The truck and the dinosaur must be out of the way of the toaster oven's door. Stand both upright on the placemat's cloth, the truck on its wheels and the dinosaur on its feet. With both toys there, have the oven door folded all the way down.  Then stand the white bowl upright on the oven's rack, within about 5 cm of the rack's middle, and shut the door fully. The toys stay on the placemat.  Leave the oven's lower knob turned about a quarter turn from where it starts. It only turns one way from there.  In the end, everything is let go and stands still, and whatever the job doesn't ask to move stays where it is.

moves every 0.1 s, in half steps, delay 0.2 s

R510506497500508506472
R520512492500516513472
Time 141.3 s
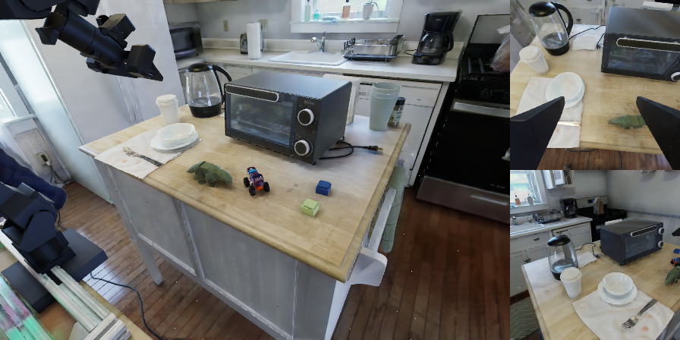C534 R433534410536566566587501451087

R535524485501528522487
R543528482500536528508
R551536478500546534500
R558540477501552537500
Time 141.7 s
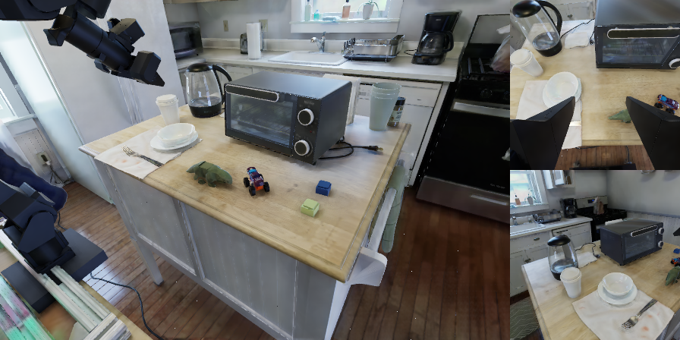C534 R437537408538570561580509440060

R560544475503554537500
R563544474504556536500
R560542475504556536500
R563542474502558535500
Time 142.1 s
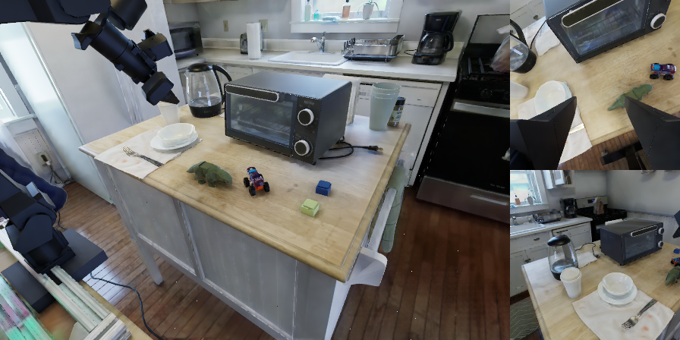C534 R448546403538579548549526417058

R562542476503558533500
R561542474503558531500
R562542472503560531500
R563542474504560529500
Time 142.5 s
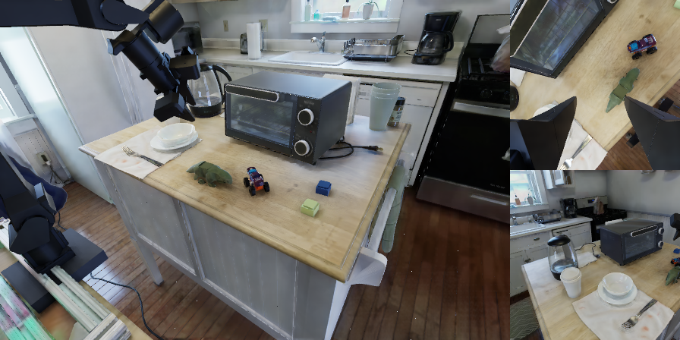C534 R460555398534588534505534406058

R563544474502560529500
R563544474502560529500
R563542474500560528500
R564542472501562526500
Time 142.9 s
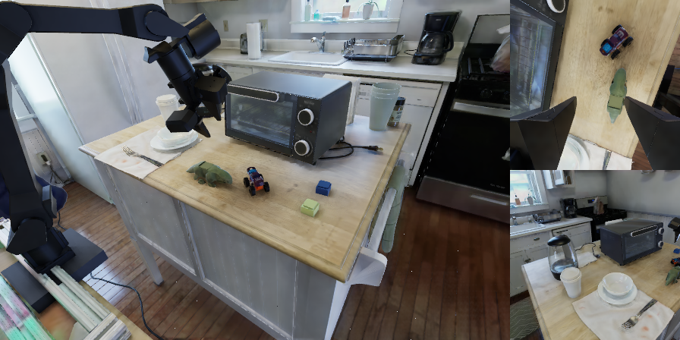C534 R472564393527594522460532414058

R561542474500560523500
R561540474498558523500
R551534478497550518500
R541528481496542516500
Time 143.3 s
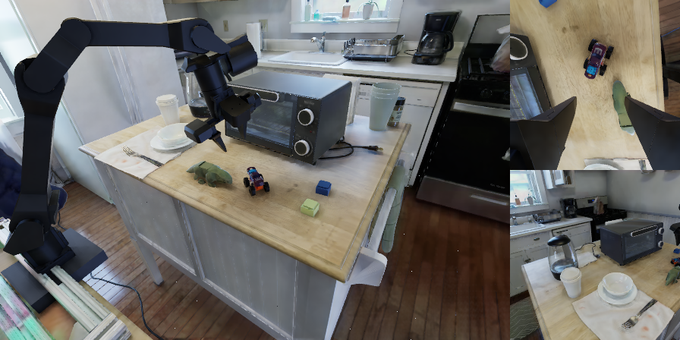C534 R484573388517598512423520439058

R528520487498528510500
R520512492500520506500
R510506495499510502500
hold
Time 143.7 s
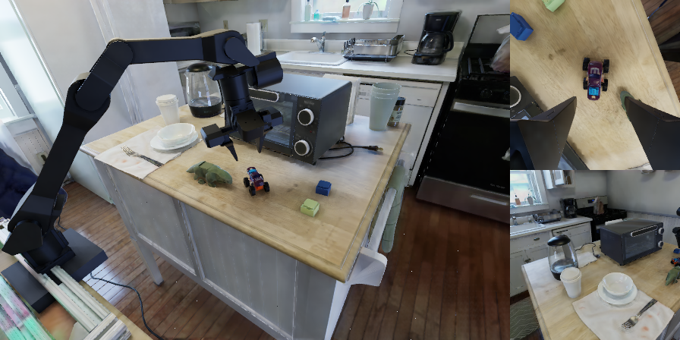C534 R491579385509599506409511461058

hold
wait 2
R504516500
R508532501499500504500
R510546502
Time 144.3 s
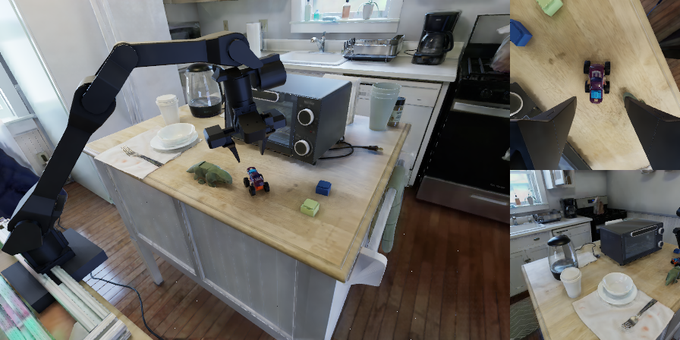C534 R492580384508599506407510464058

R512554502497500503500
R509554503
R508554503
R504540501
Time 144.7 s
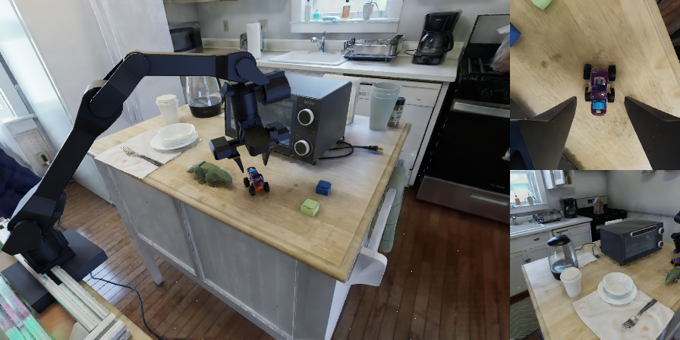C534 R494589385506600504407508464058

R502530501
R502516501
R502504501
hold
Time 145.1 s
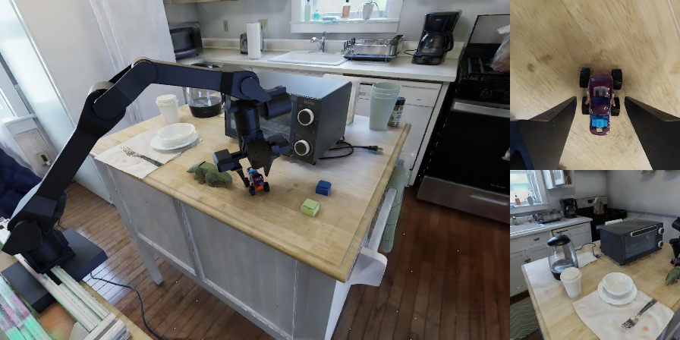C534 R494596385506600504407507464058

hold
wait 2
R500500500500500500494
R500500500500500500494
R500500500500500500489
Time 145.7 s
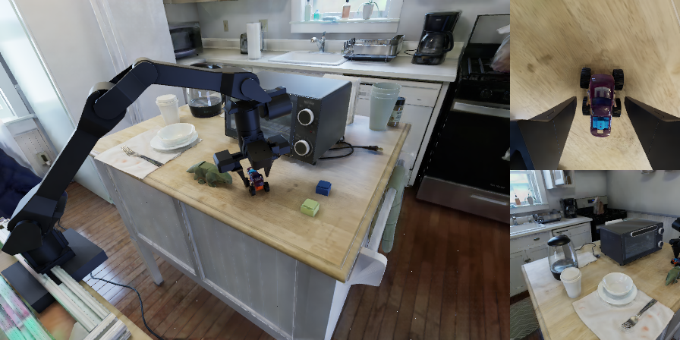C534 R494596385506600504407507464056

R500500500500500500489
R500500500500500500489
R500500500500500500489
R499500502500500500489
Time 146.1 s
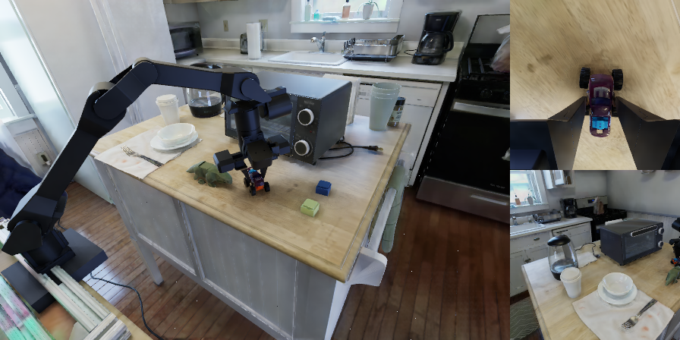C534 R494596385506600504407507464036

R500500500500500500489
R500500500500500500494
R500500500500500500494
R498482499501500498494
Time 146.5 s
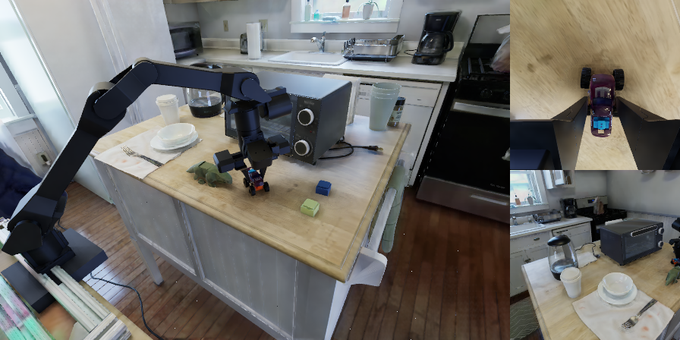C534 R494596385506600504407507464031

R496464499501500498505
R496442499501500496500
R496432499501500496500
R497444497
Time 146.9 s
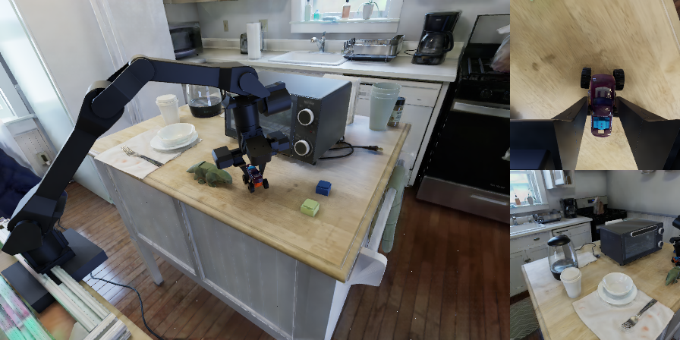C534 R494592385507600504407508464031

R496462499501500496500
R498482499
R500494500
hold
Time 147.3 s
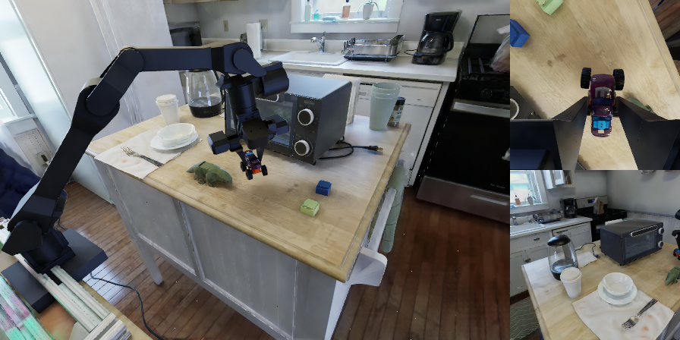C534 R493583385509599505407510464031

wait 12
R485492507500492500500
R471478515500486500500
R449466528497476501500
R434456535498468499500
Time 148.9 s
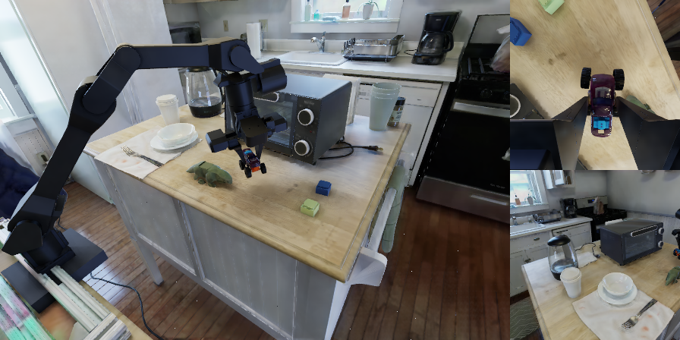C534 R492581385509599505408511461031

R414452543497458501500
R401448549497452501500
R393450554497446501500
R388456554497444501500
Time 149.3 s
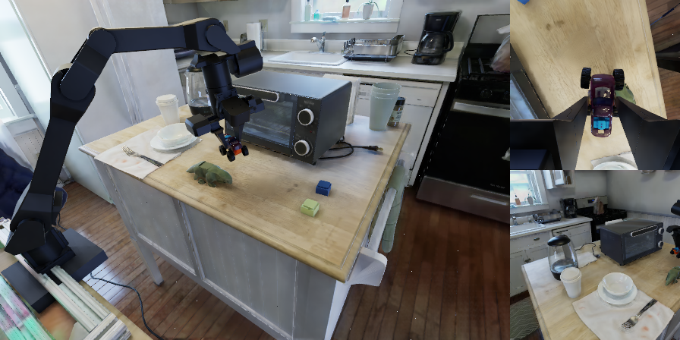C534 R478572393508599506420510440031

R389466557500442500500
R387474558500440500500
R386482560501438498500
R386488560501438498500
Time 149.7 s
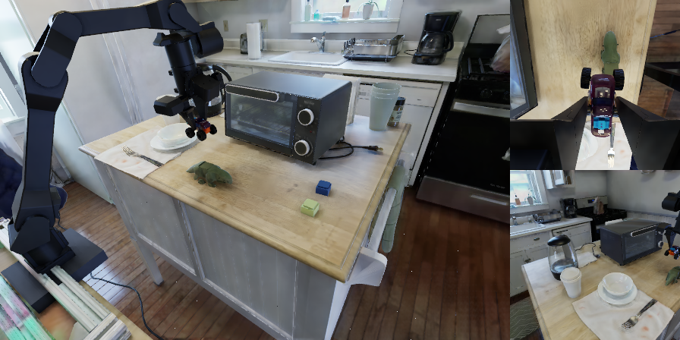C534 R456563404505600508449510414031

R384494559501438498500
R384498559498438499500
R384502559498438499500
R386502560501436498500
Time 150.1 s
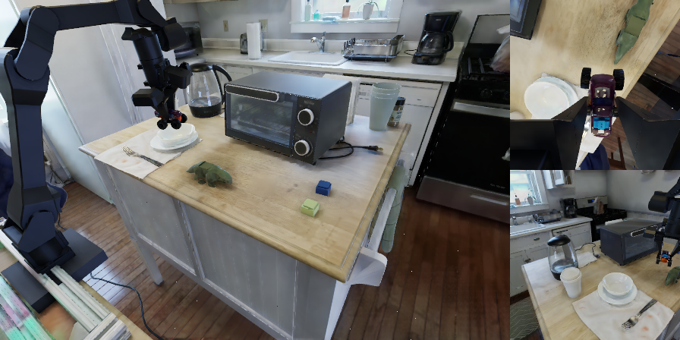C534 R434561417502599510490511401031

R386508560501436498500
R385514562501438498500
R386524560498440499500
R387534558496442499500
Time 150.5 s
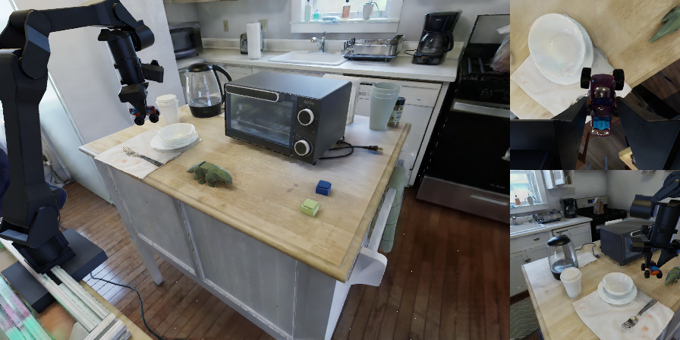C534 R411562429498599511534510406031

R392546556496444499500
R395554553496446500500
R410558548496454500500
R422556544498460499500
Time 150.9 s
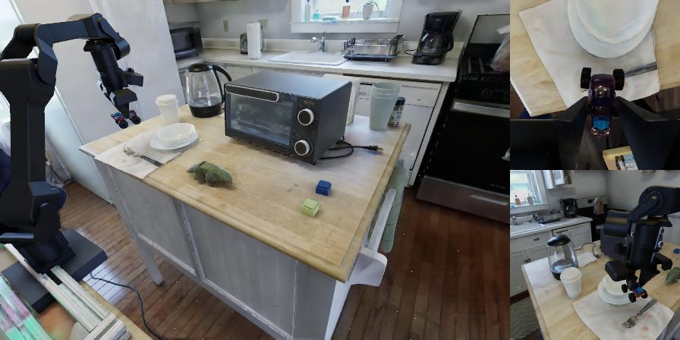C534 R389570441495600507568509427031

R443558532500472500500
R460560521498480499500
R479562511498490499500
R487562506
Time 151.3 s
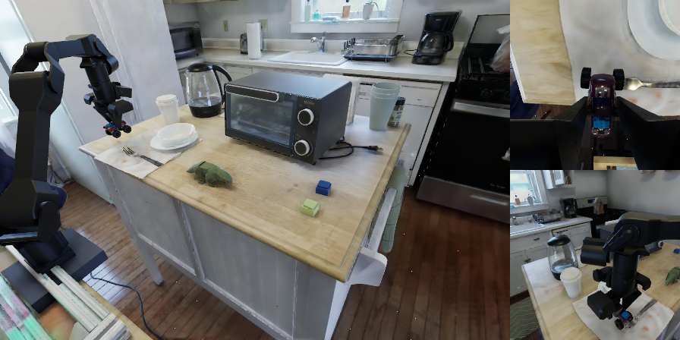C534 R375582448493600504584508446031

R494548504
R499532502
R500524500
R501522498
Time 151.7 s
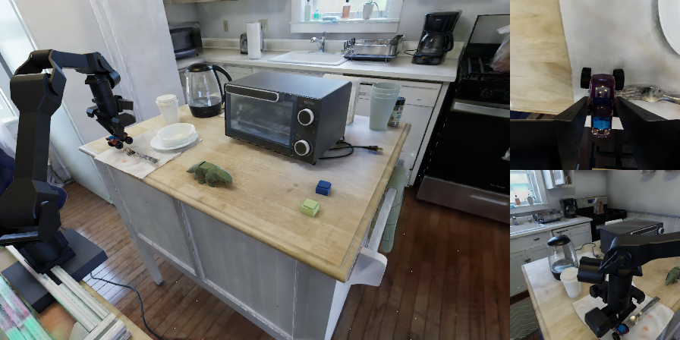C534 R373592450493600503585508449031

R500512500
R500504500
hold
hold
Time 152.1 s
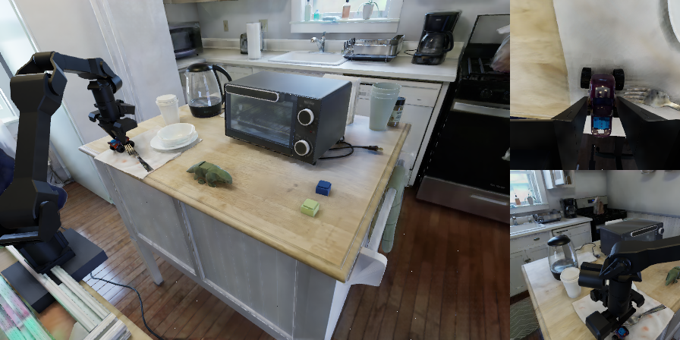C534 R373595450493600503585507449031

hold
R501500498499498502521
R500500500500498500521
R500502500498500499513
hold
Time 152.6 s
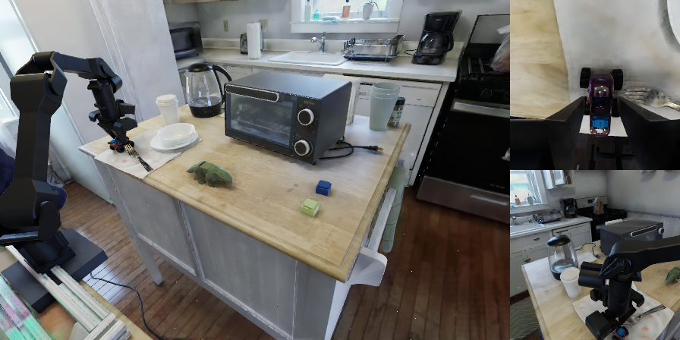C534 R373595450493600503586508449047

hold
hold
hold
R501480498
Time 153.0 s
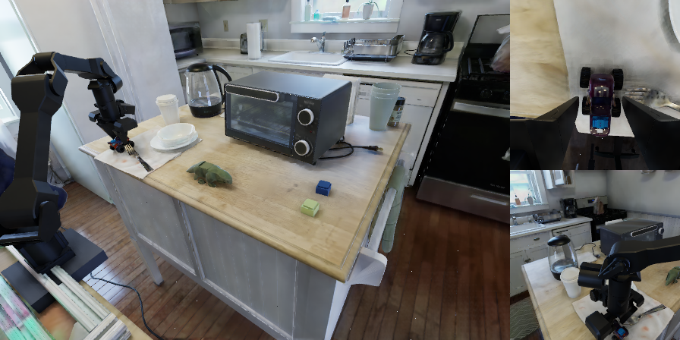C534 R373596450493600503586507449052

R503460497
R517434489503508499500
R531422480501514496500
R571448458500532494500
R603476442502546490500
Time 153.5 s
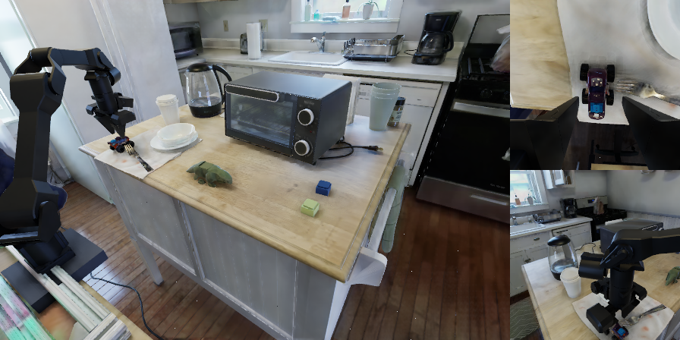C534 R375587448494600503584507447052

R619496431500556489500
R618498431500558487500
R618496431500560487500
R618498431502562488500
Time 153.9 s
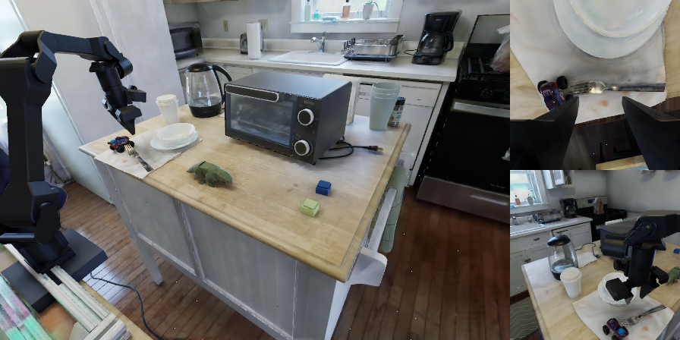C534 R395581436502600504563502423052

R618496431502564490500
R618496429500564489500
R618496429500564487500
R616496428500566487500
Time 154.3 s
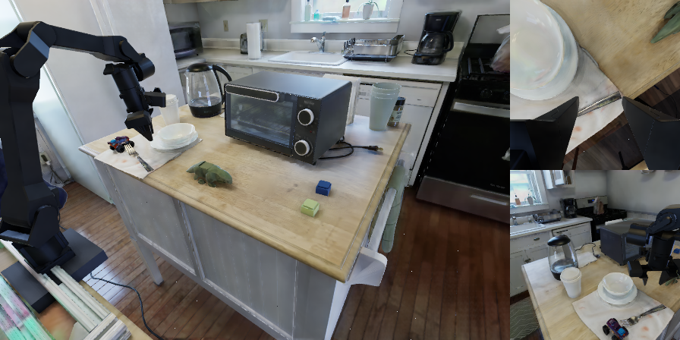C534 R418580422511599501525499403052

R616496430500566487500
R613494431500564487500
R594494441500554487500
R579496453502544490500
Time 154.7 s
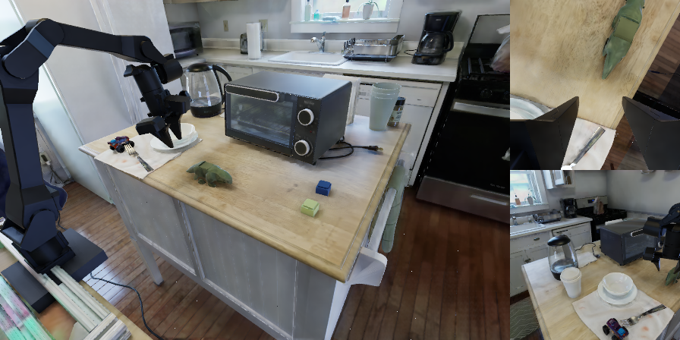C534 R441580408520598494480498402052

R552498470500530494500
R536498479500520496500
R516498491501508498500
R505500498
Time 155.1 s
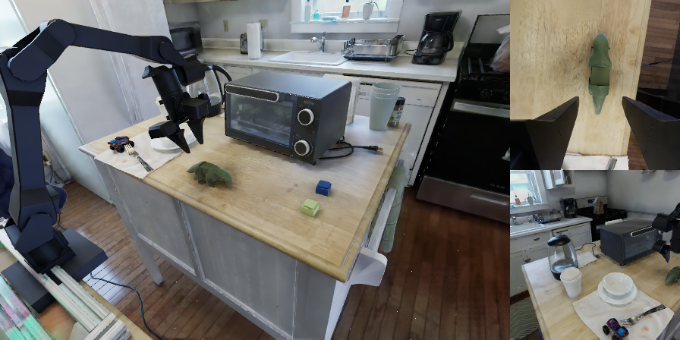C534 R454579399523597488454500411052

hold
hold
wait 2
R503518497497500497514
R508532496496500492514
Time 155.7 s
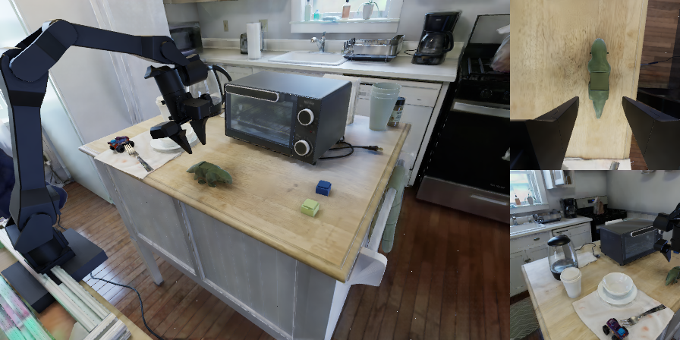C534 R456579399523596488451501413052

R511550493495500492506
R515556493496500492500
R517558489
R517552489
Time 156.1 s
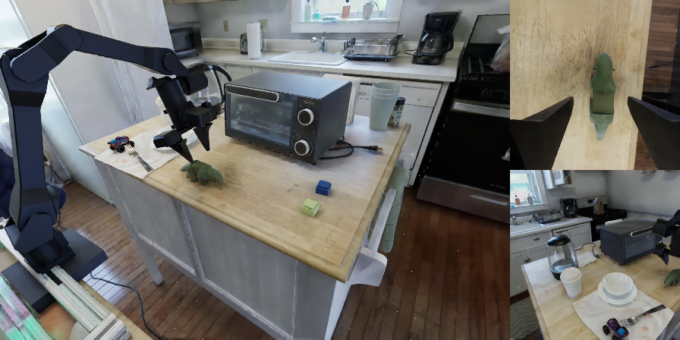C534 R457586398528595486452501412065

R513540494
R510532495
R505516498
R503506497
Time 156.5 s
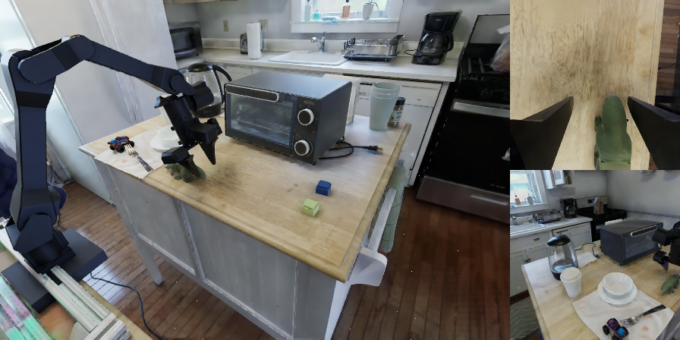C534 R460595396529595485452501413065

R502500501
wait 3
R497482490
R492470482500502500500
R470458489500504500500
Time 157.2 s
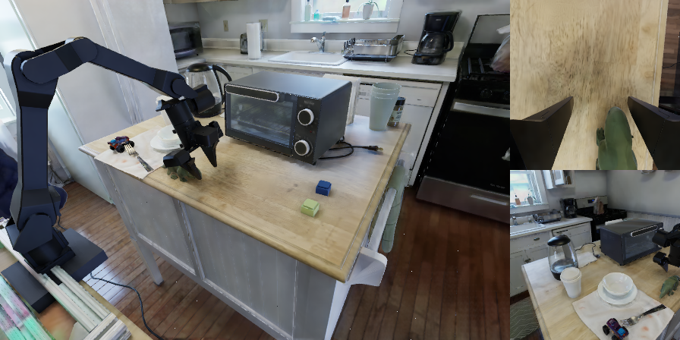C534 R461597396529595485452501412065

R448456498
R422468526
R409486545
R419502547
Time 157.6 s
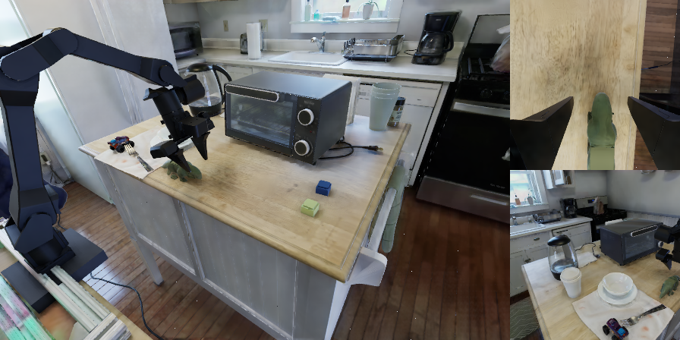C534 R453589395529595484451501413065

R435508538
R467528520
R489546507
R503544497
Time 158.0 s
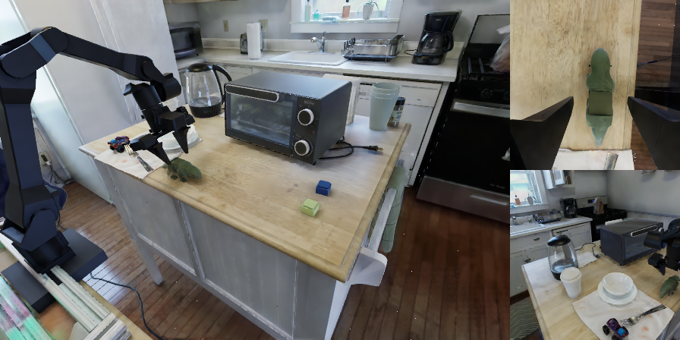C534 R439589403529594484450501413065

R503534497
R503516499
R501506498
hold
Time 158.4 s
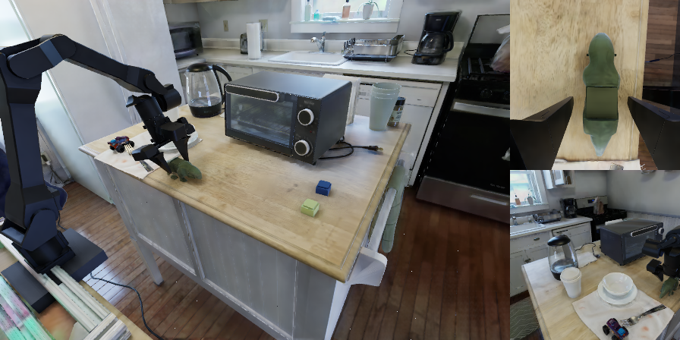C534 R438596403529594484450501413065

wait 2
R500500500500500500494
R500500500500500500494
R502498501500500500489
R500500500500500500489
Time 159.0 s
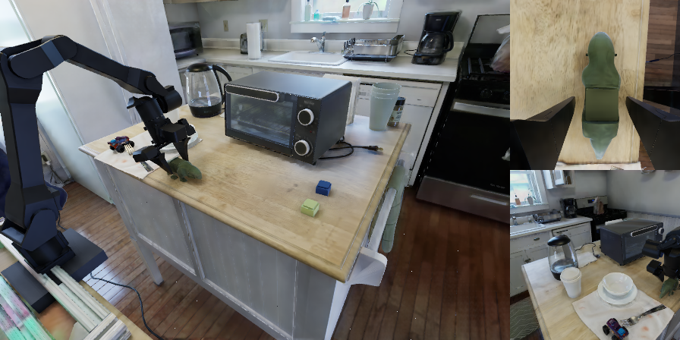C534 R438597403529594484450501413059

R500500500500502500489
R498502499500500500489
R500500500500500500489
R500500500500500500489
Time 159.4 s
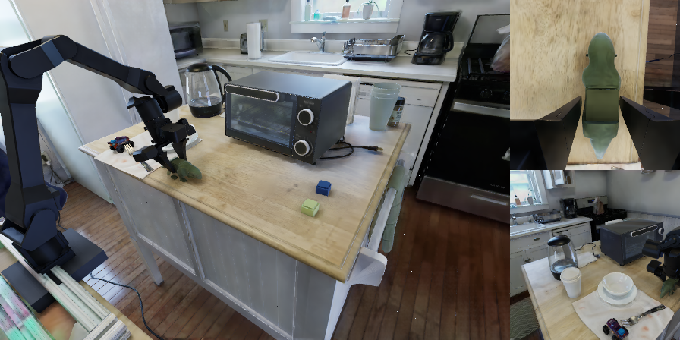C534 R438597403529594484450501413041

R500500500500500500494
R500500500500500500489
R500500500500500500489
R500500500500500500494
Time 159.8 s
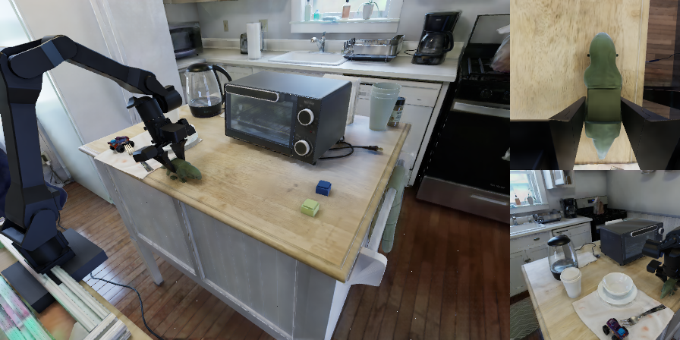C534 R438597403529594484450501413034

R500500500500500500489
R500500500500500500494
R500500500500500500494
R494484504500500500494
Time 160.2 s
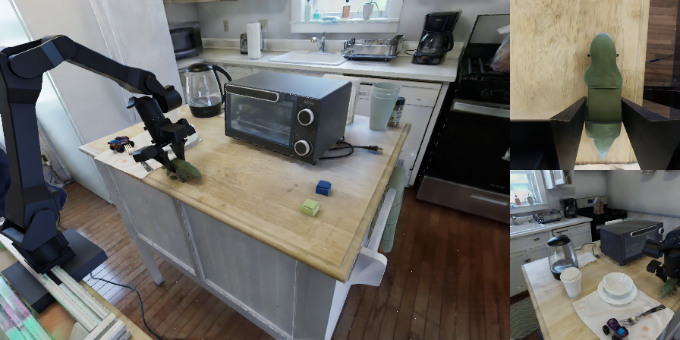C534 R438597403529594484450501413033

R489466507500500500505
R484446509
R479436509
R484448509
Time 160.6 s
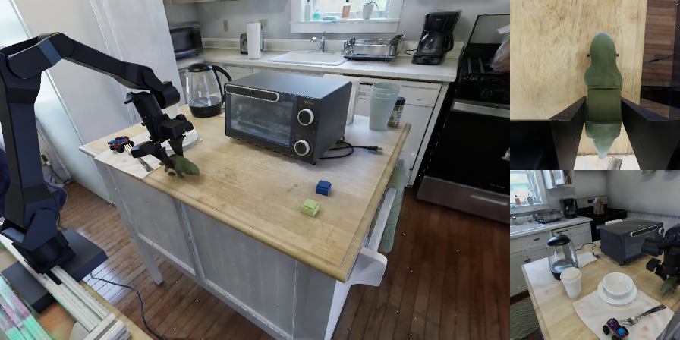C534 R437593404529594484450500413034

R489464507
R497484503
R497494501
hold
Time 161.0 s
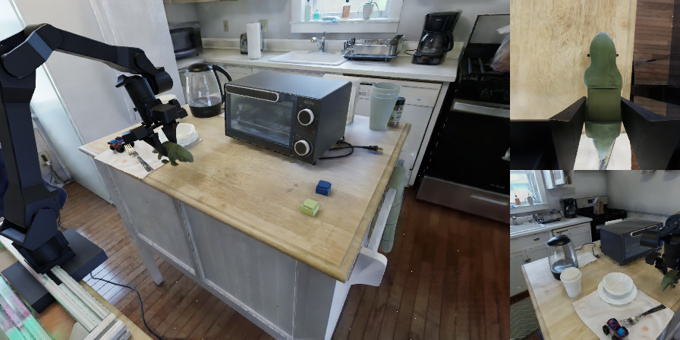C534 R434584405529594484450500413034

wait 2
R492496510499490502500
R486492520500480504500
R475486533500466506500
R469484542499456508500
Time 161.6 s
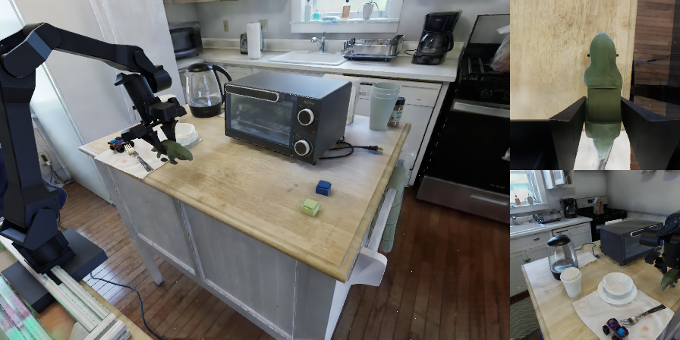C534 R433583407529595485453500412034

R461482554498444510500
R454480560498438510500
R452482565499434508500
R452484567499434508500
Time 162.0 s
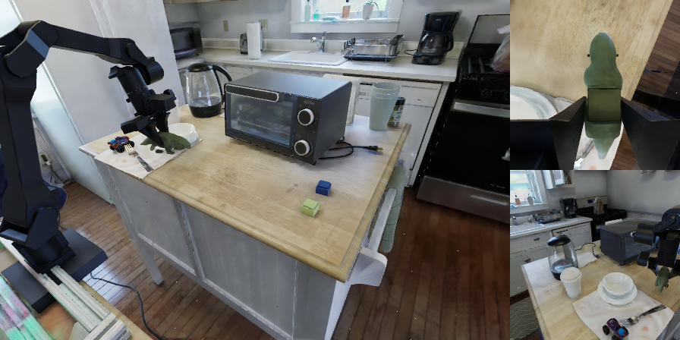C534 R427580416526596494484498401034

R452486567500434506500
R450488567500434504500
R449492569503434503500
R448494570503432503500
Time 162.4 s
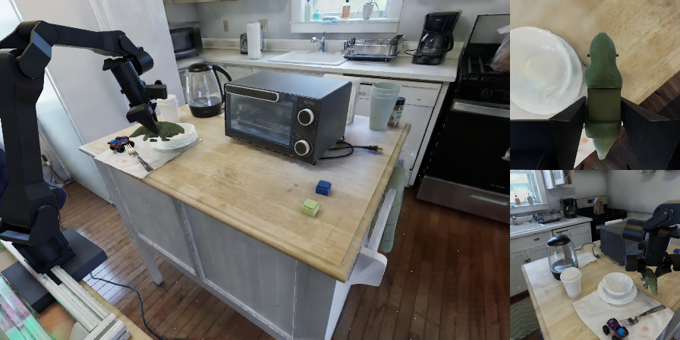C534 R418577429521598505530499405034

R448496570504434501500
R448498570504434500500
R449500569505434498500
R448502570505434498500
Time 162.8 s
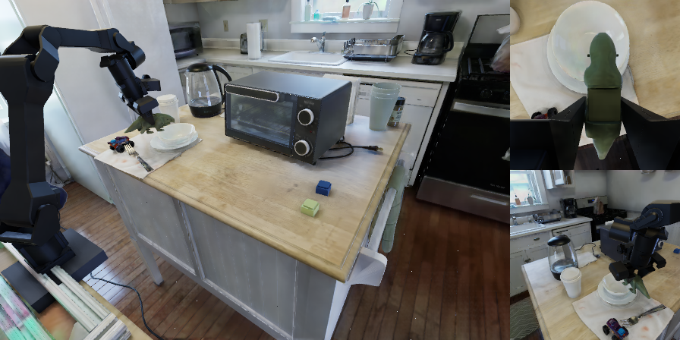C534 R408576443514598516570502428034

R448504570508434496500
R448508570510434495500
R452518565511438493500
R453524564511440493500
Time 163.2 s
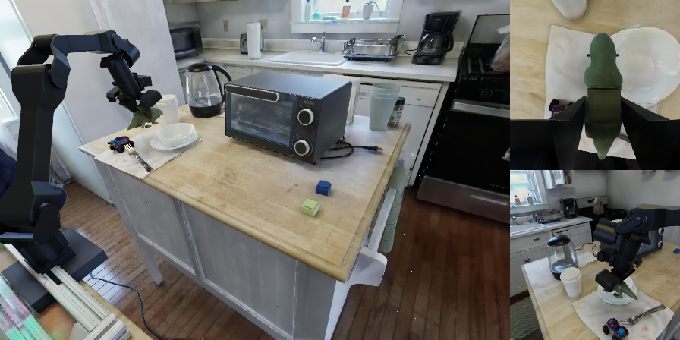C534 R398577458505597525594503467034

R463538553508454495500
R470548540506462496500
R484556526503478497500
R491560514501488498500
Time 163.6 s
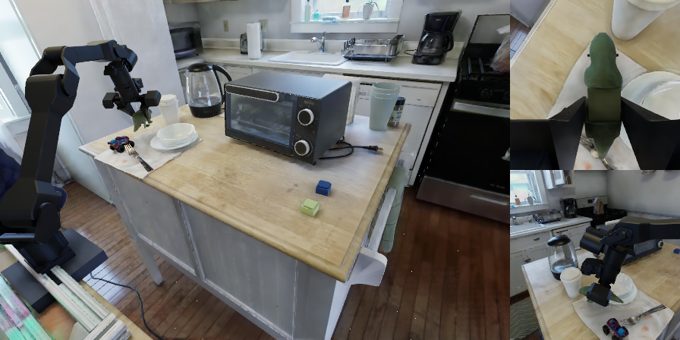C534 R389583470497595532600501504034

R496550505
R499536502
R500524500
R500520500
